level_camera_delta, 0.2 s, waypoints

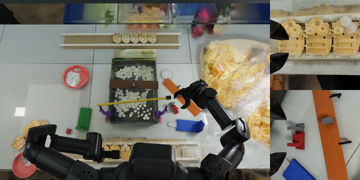R 309 1273 380, -23 97 -12, 50 0 -87, 72. L -210 1315 32, 0 100 -1, -1 -1 -100, 29. Camera 1389, 0 94 35, 100 0 0

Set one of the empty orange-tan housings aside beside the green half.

R500499500500501500501 L501510500501500500499
